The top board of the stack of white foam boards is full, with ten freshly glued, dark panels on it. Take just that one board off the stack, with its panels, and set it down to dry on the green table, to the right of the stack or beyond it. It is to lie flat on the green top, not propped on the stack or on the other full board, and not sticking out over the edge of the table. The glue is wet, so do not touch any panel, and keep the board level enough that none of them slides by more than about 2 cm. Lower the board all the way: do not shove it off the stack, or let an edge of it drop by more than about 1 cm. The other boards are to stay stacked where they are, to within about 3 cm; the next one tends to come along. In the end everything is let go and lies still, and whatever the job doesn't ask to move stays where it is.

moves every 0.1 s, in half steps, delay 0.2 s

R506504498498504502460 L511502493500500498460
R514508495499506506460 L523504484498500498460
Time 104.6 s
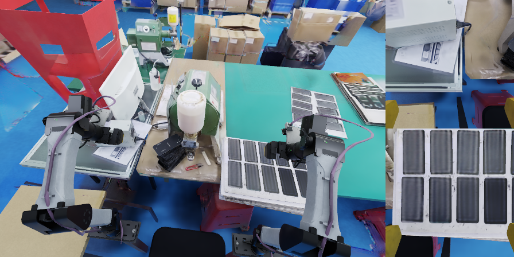C550 R595647345505588547599500490094 L419646362503588548599502490095

R527520488497512512468 L553510465498502494478
R541530483494518519488 L578512449497502492500
R550542478492524527494 L603514431497500488500
R556546477493528531500 L616516424495496486500
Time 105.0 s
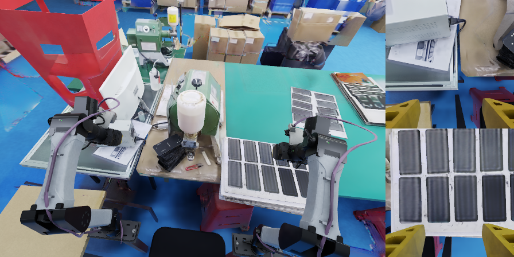C550 R599648344505589545599502484048 L424648360505589546599501487054

R562556473493530537500 L628524421491494485500
R564558473493532539500 L632532423489488483500
R564560473495534541500 L635536432487484483500
R564558473495536541500 L634536445488480481500
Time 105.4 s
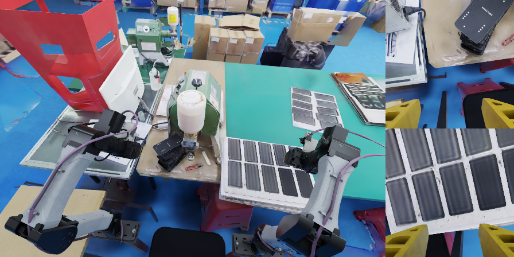C550 R611656339501592540592514464045 L447651347516589542597494476054

R560558473497536538500 L638536470490480479500
R558556475499538536500 L643542488490480479500
R550554478503540530500 L660550496490484477500
R546552480504542526500 L676554497492488475500
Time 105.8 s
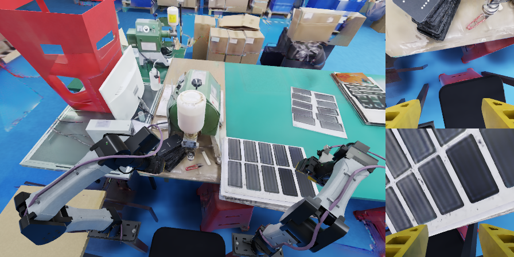C550 R624666333493593536578528443045 L471658336523591534596485474054

R545552482510548523500 L690562496492492473500
R549556482512554521500 L696566495489494469500
R553560482516562521500 L686562496489496469500
R557562481520566518500 L678554495489498467500
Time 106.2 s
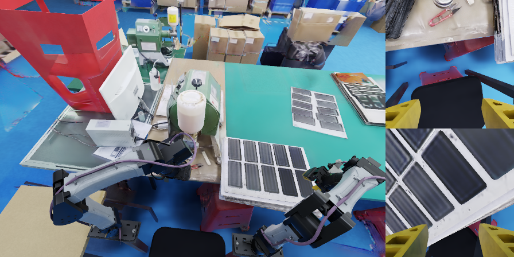C550 R632675327490592537558536427045 L498670334529592528595477477054

R559562483523570516500 L662542498493498466500
R559558483525572514500 L653540503493500468500
R559550487525572512500 L639544510493500470500
R559540489527570508500 L634550515494502472500
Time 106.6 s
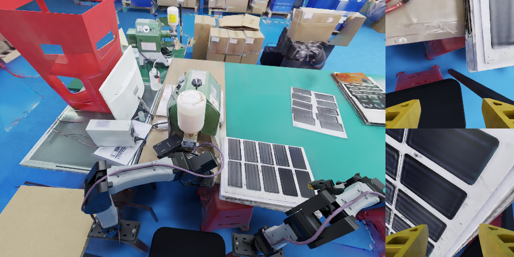C550 R639687322494590544526544414045 L522684332537590522592468478054

R556530493526562504500 L622550518494502476500
R550524494524556502500 L612546517494504478500
R542510498520544498500 L592530514496504480500
R534500501518532496500 L571516510497504484500
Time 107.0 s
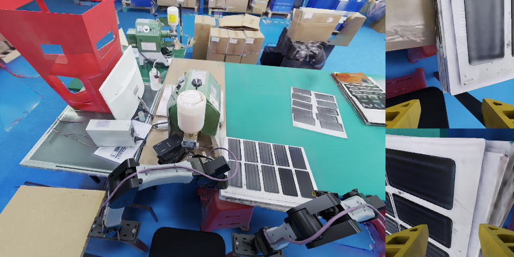C550 R645697318504586550492551414045 L540696335544588519589460479054

R525490506514520495500 L547500506499502488500
R517486507512510495500 L532492503499500490500
R511484507510506495500 L518490502499500492500
R504486506508502497500 L514494501
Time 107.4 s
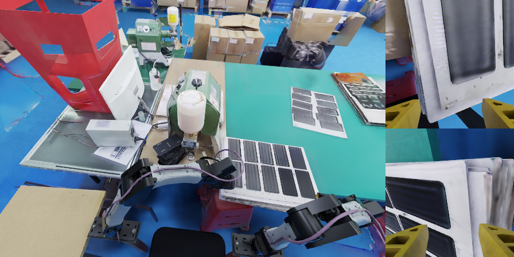C550 R649700317512584553478554419045 L548700336549586517587455479054

R502486504506502498500 L514494501
R500488504506502498500 L512496501
R500488502 L510496501
R500492502 L508498501
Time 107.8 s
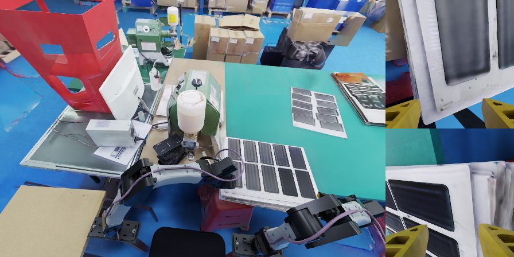C550 R650700317513583554477556420045 L549700336550585517586453479054

L504502500
hold
hold
hold
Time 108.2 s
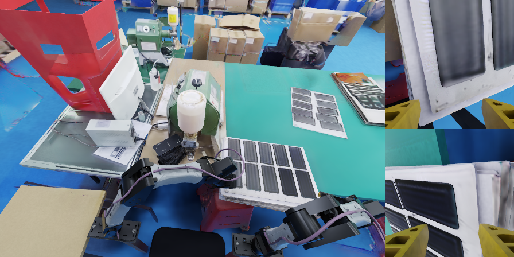C550 R650698318515582556477558422045 L550699336552584517585452479054

hold
R504506500 L502504498
R506512501 L506510496
R510520501 L509518491
R512528501 L513522487
R510532501 L509522489
R506532501 L505520494
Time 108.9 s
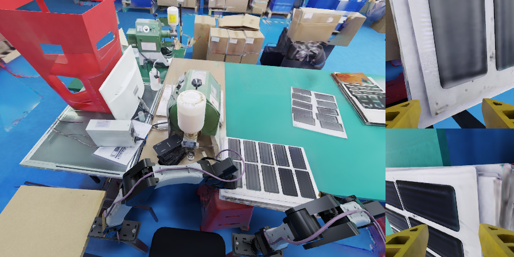C550 R651699318516581556478558422045 L551701336551584516585452479054

R504526502 L500516498
R504522500 L496516500
R504520500 L494520501
R502520500 L490524499
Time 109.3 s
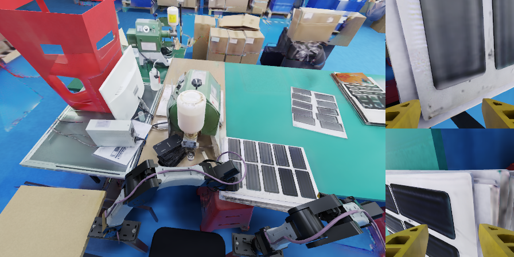C550 R651702318516581556478558422045 L553702335553583516584450479054

R502522500 L488528497501500506500
R500522500 L488530497501500506500
R498528498 L486532497501498506500
R498530496496500504500 L486534497501498508500
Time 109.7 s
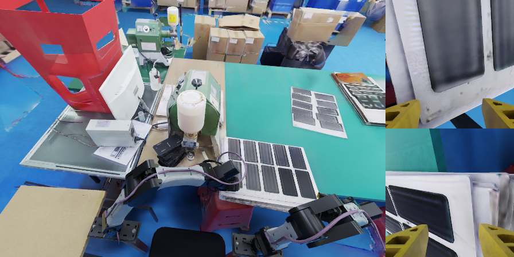C550 R652703318516581556478559422045 L554703335554583516584450479054

R491540489491500511500 L482540496499498510500
R486548481485502513500 L477544494497500512500
R482548477483502515500 L475544492497500514500
R480548474481504514500 L473544492497500514500
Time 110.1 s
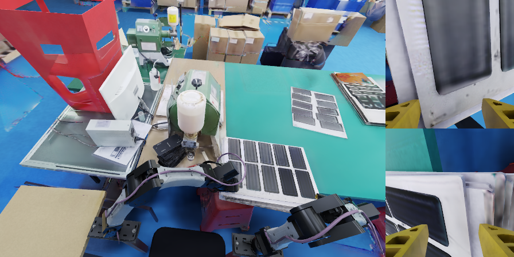C550 R651706318515582556477558422045 L553705335553584516584451479054

R480546476481502514500 L473544492497500514500
R480546476481502514500 L473544492497498514500
R480544476481502514500 L473544492497498514500
R480544476483502513500 L473544492497500514500
R480544476483502513500 L473544492497500514500
R480544476481502514500 L473544492497500514500
R480544476483502513500 L473542492497500514500
R480544476483502513500 L471542492495500516500
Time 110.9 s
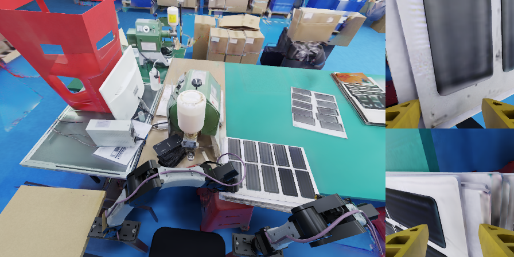C550 R651706318514582556476557422044 L554706335553583516584451479054

R480544476481502514500 L483536489497500512500
R478546474481502516500 L495528486497500510500
R478548474481502516500 L508518481497502506500
R478548472481502516500 L524510478496504504500
R478548474481502516500 L536502475496506500500
R478548474481502516500 L546496470496506494500
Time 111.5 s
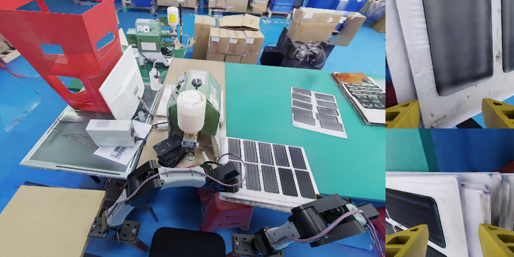C550 R651706318514582556476557422044 L554706335551584517585452479054

R478548474481502516500 L552494470497508490500
R476548474481502516500 L554492469497508488500
R476548472481502516500 L552492472497506490500
R476548472481502516500 L550492474497506490500
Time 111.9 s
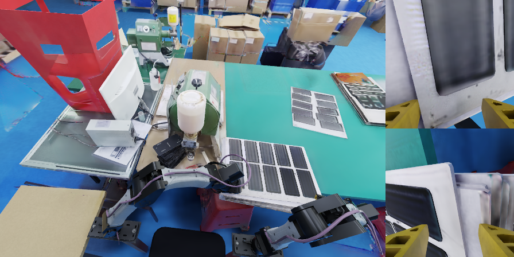C550 R651706318514582556476557422044 L557706333550585516586454479054

R476548474481502516500 L550494476497506490500
R476548474481502516500 L548494478497506490500
R476548474481502516500 L548494480497506490500
R476548474481502516500 L548494480497506490500
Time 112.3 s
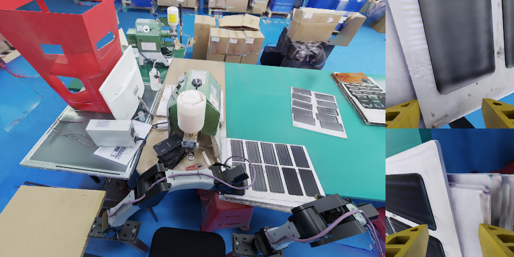C550 R651706318514582556476557422044 L561706332550585516586454479054

R476548472481502516500 L541494481497506490500
R476548472481502516500 L533494483497504490500
R476548472481502516500 L529494484497504490500
R474548474481502516500 L527494484497506490500
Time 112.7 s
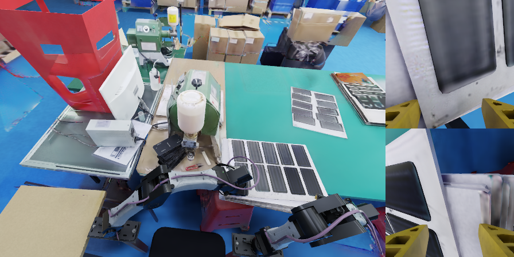C550 R651706318514582556476557422044 L564706331549585516586454479054

R476548474481502516500 L517508485498504494500
R476548472481502516500 L505522486496504498500
R476544476481502516500 L481550488495502506500
R478540478483502513500 L459578489493502515500
R487520489489502509500 L439602491490500523500
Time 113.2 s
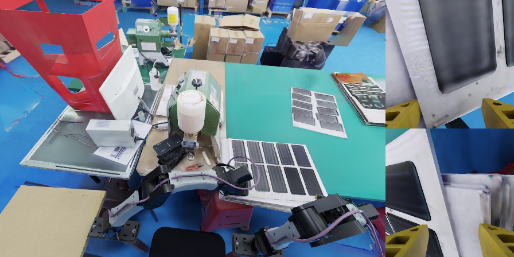C550 R651706318514582556476557422044 L564706331550585516586454479054

R496498498494500502500 L421626493489500533500
R504482502502498500500 L419630489487500537500
R514464501510494497500 L419632487485500541500
R522450498518486494500 L419632487486500543500
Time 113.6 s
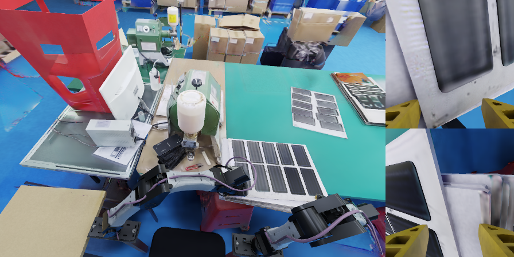C550 R651706318514582556476557422044 L564706331555582517583449478054

R532438501527476492500 L421632487486500543500
R535438505533466491500 L421632487486500545500
R527446508536458493500 L421632487486500545500
R521460508538456495500 L419632487486500545500
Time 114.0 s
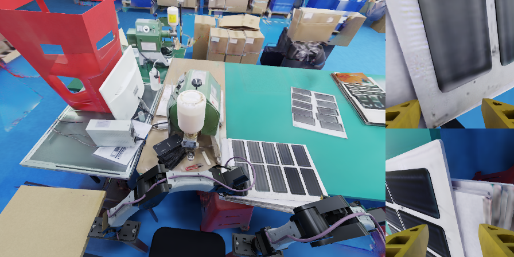C550 R656700315513577563481564425044 L564705331555582517583448478054

R517468511540456495500 L419632487486500545500
R519482510542458496500 L419632487486500545500
R523490510544460496500 L421632487486500545500
R527498510544462498500 L421632487486500545500
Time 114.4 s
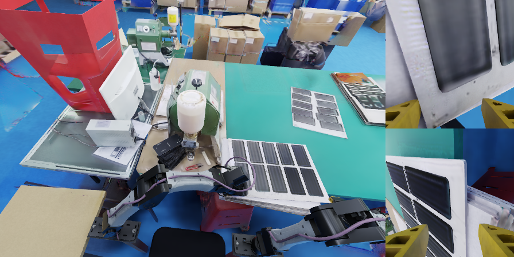C550 R662698314501566575494575434044 L564706331555582517583448478054

R527502510544464498500 L419632487486500545500
R519500510542468500500 L421632487486500545500
R513496509538472501500 L421632487486500545500
R503486508530480503500 L421632487486500545500
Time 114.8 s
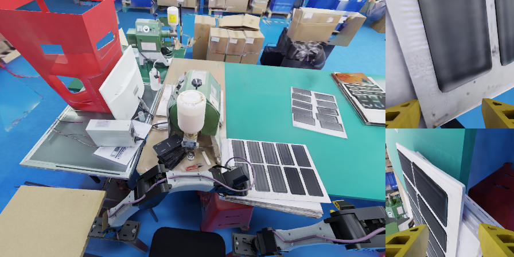C550 R669704314488553584505585447044 L564706331555582517583448478054

R497480508522488502500 L421632487486500545500
R491474509516494503500 L421632487486500545500
R495474508514498503500 L419632487486500545500
R499478506512500503500 L419632487486500545500
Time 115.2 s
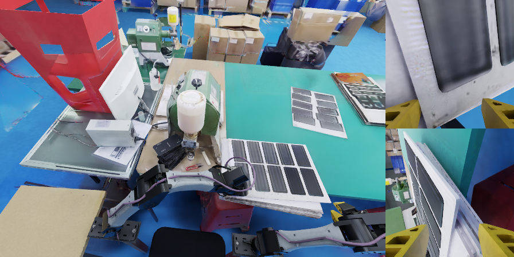C550 R670705314481546587509589455044 L564706331555582517583448478054

R501482506510502505500 L421632487486500545500
R502484506508502505500 L421632487486500545500
R502488504506502505500 L421632487486500545500
R502492504504502504500 L421632487486500545500
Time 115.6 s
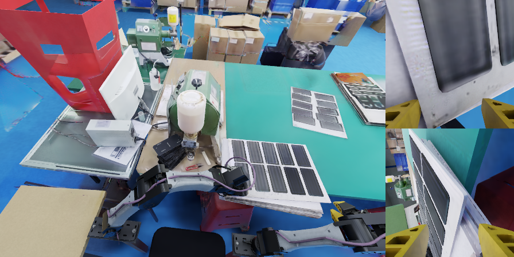C550 R669703314480544588509590457044 L564706331555582517583448478054

L421632487486500545500
L421632487486500545500
L421632487486500545500
L421632487486500545500
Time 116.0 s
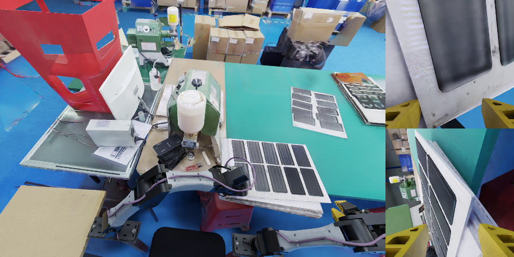C550 R669702315480541589508591460044 L564706331555582517583448478054

L421632487486500545500
R500508498502504500488 L421632487486500545500
R500516498504508500488 L421632487486500545500
R500528498508516501493 L421632487486500545500
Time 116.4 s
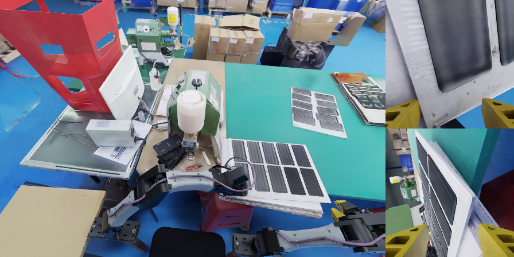C550 R669702315480541589507591460042 L564706331555582517583448478054

R504536498510524501500 L419632487486500545500
R510530499512524497500 L421632487486500545500
R518516498511522491500 L421632487486500545500
R524494504511514485500 L421632487486500545500
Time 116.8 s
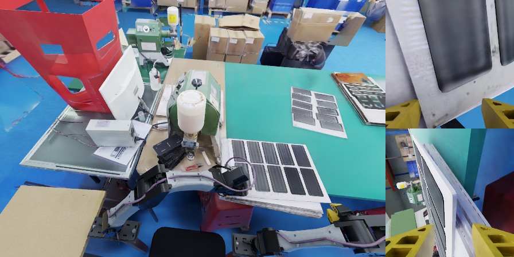C550 R667710315485536592497593463033 L564706331555582517583448478054

R521482508509508485500 L421632487486500545500
R515476513509502485500 L421632487486500545500
R507478517507500489500 L421632487486500545500
R504480522507498489500 L419632487486500545500
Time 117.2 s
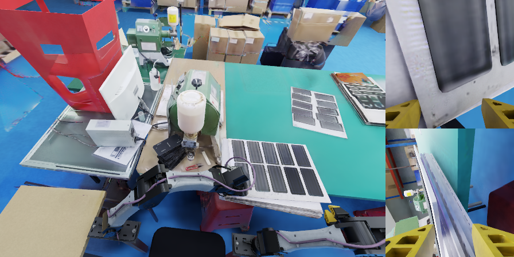C550 R669711315491532594496595468033 L564706331555582517583448478054

R502482524505496492500 L421632487486500545500
R501484530505494492500 L421632487486500545500
R499486532505494494500 L421632487486500545500
R501488532505496494500 L419632487486500545500
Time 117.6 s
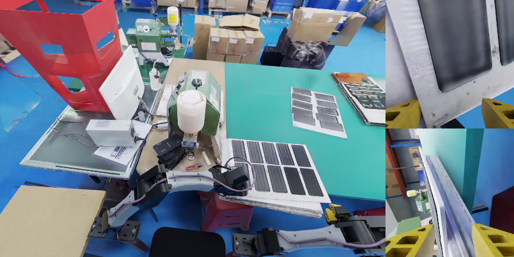C550 R669710317491529595498596471033 L564706331555582517583448478054

R503490530505496494500 L421632487486500545500
R502492526503496494500 L421632487486500545500
R502492520503498494500 L419632487486500545500
R501494516 L421632487486500545500
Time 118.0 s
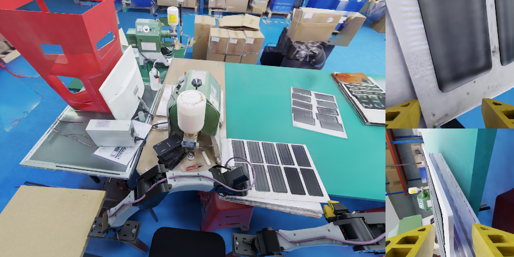C550 R669710320490527596499596473033 L564706331555582517583448478054

R501494512 L421632487486500545500
R499494510 L421632487486500545500
R497494510 L421632487486500545500
R497492510 L421632487486500545500
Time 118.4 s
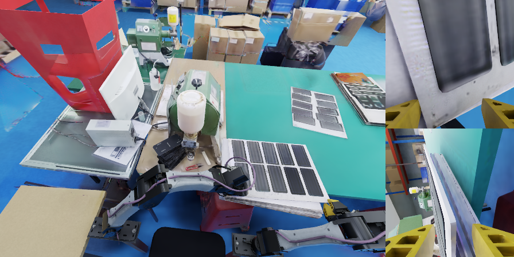C550 R669710321490526596499596473033 L564706331555582517583448478054

R499492508 L421632487486500545500
R500490504 L419632487486500545500
R504488500 L421632487486500545500
R502488500 L421632487486500545500
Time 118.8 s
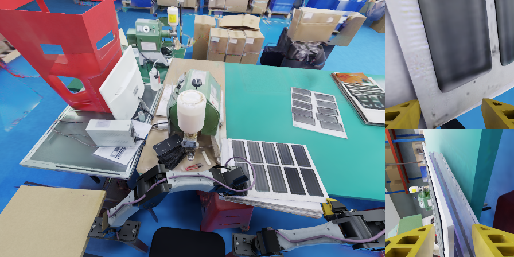C550 R668710322489526596500596474033 L564706331555582517583448478054

R502492500 L419632487486500545500
R500496500 L421632487486500545500
L421632487486500545500
L421632487486500545500
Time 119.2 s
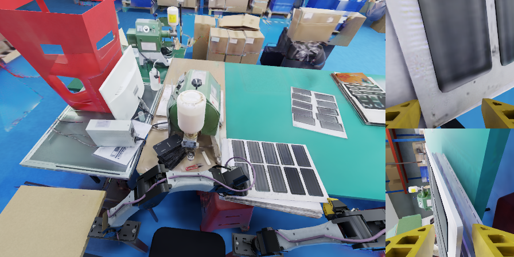C550 R669709323490526596502597474033 L564706331555582517583448478054

L421632487486500545500
L419632487486500545500
R500502498498500502475 L421632487486500545500
R500500498498500502475 L421632487486500545500
R500502500498498502488 L421632487486500545500
L421632487486500545500
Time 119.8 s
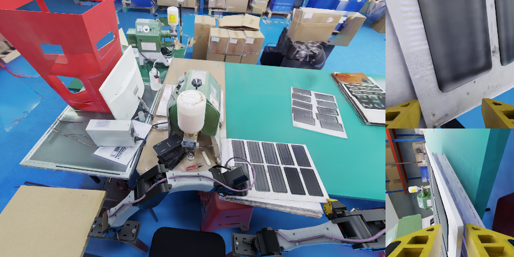C550 R669709323490526596502596474014 L564706331555582517583448478054

L421632487486500545500
L419632487486500545500
L421632487486500545500
L421632487486500545500
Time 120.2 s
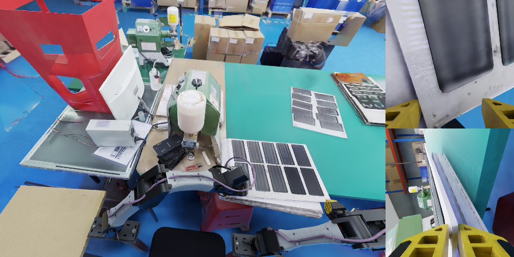C550 R669709323489526596501596474008 L564706331555582517583448478054

R500506500 L421632487486500545500
R500506500 L419632487486500545500
R504502500 L419632487486500545500
R508494501 L421632487486500545500
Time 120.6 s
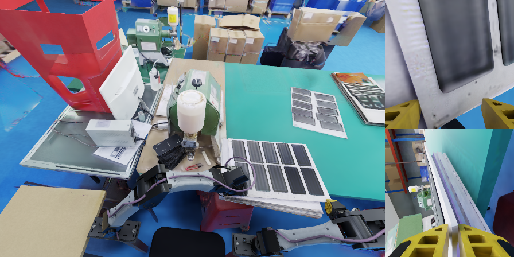C550 R669708322489526596501596473008 L564706331555582517583448478054

R518488504 L421632487486500545500
R529480508 L421632487486500545500
R539484509 L421632487486500545500
R547490508 L421632487486500545500
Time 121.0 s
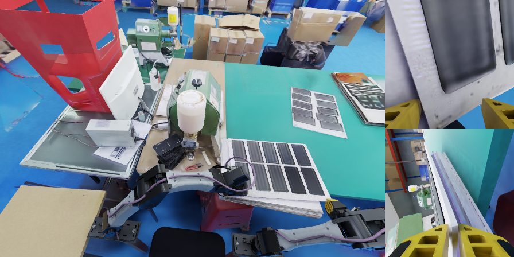C550 R670707324487527595501596473008 L564706331555582517583448478054

R551496508 L419632487486500545500
R555498505502506500500 L421632487486500545500
R557496507504506500500 L421632487486500545500
R557492507504506498500 L419632487486500545500
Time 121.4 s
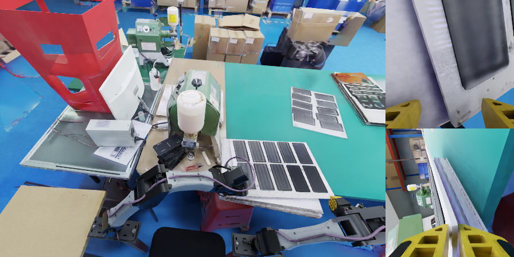C550 R675707326486528595501596472008 L564706331555582517583448478054

R555498507504506498500 L421632487486500545500
R549502504506506498500 L421632487486500545500
R540508503506506498500 L419632487486500545500
R534510499506506498500 L419632487486500545500
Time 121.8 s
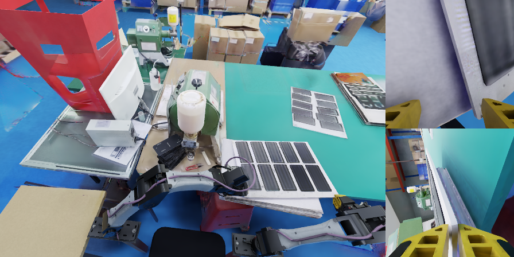C550 R682707328486529595501596471008 L564706331555582517583448478054

R528504498506506498500 L421632487486500545500
R526498496506504496500 L419632487486500545500
R522494496506504496500 L419632487486500545500
R520492496506504498500 L419632487486500545500
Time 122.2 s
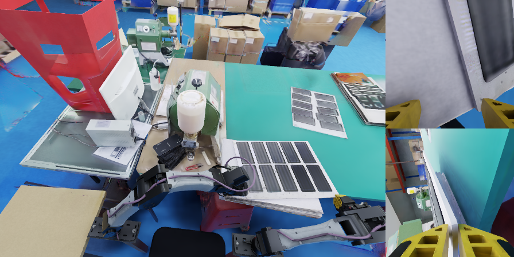C550 R684710329486529595500596471008 L564706331555582517583448478054

R516494495506504498500 L419632487486500545500
R516492495506504498500 L419632487486500545500
R514494495506504498500 L419632487486500545500
R512494495504504498500 L419632487486500545500
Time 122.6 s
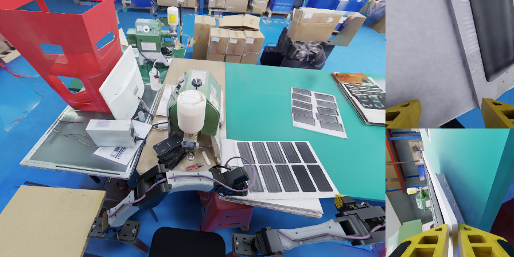C550 R685710329486528595501596471008 L564706331555582517583448478054

R510494495504504498500 L419632487486500545500
R508494495 L421632487486500545500
R506494496 L419632487486500545500
R502496496 L419632487486500545500
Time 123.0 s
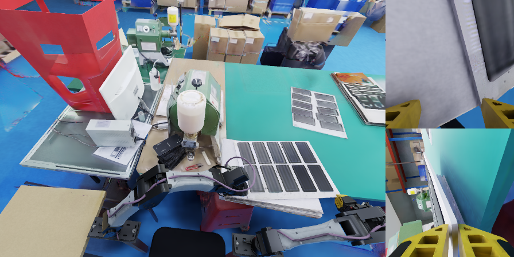C550 R685710329487528595501596472008 L564706331555582517583448478054

R500496498 L419632487486500545500
L419632487486500545500
R496498502 L419632487486500545500
R496498502 L419632487486500545500
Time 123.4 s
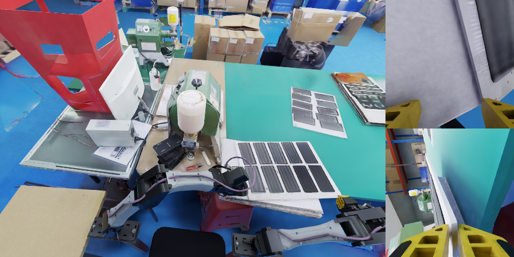C550 R686709328488527596501596473007 L564706331555582517583448478054

R496498502 L419632487486500545500
R496498502 L419632487486500545500
R496498502 L419632487486500545500
R498498502 L419632487486500545500
R498496502 L421632487486500545500
R498496502 L421632487486500545500
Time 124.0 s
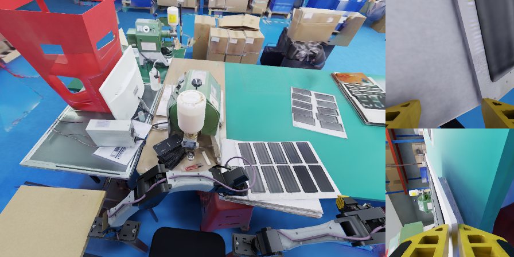C550 R686710328489527596501596473007 L564706331555582517583448478054

R498496502 L419632487486500545500
R498496500 L419632487486500545500
R498496500 L419632487486500545500
R498496500500500500540 L419632487486500545500
R498496500500500500540 L419632487486500545500
R498498500498500500523 L419632487486500545500
R498504500 L419632487486500545500
